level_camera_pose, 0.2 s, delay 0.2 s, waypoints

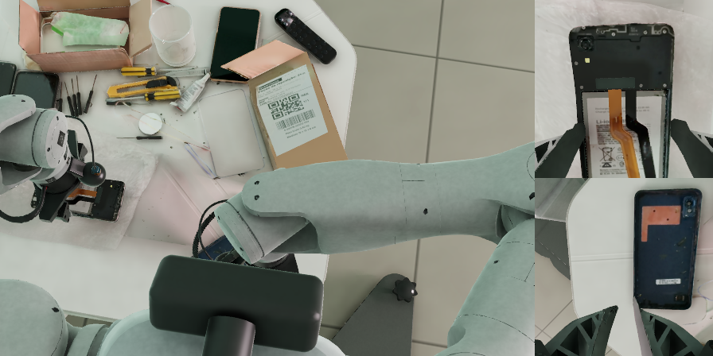R -4 1000 208, 0 100 0, -57 0 82, 19. L -322 1069 339, 0 100 0, -16 0 -99, 72. Camera 1105, 0 95 32, 100 0 0
R499750302500600500443500582019 L420767335500600500484500401072

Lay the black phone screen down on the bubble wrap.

R499750302499600500443499582020 L420770335500600500482500402058
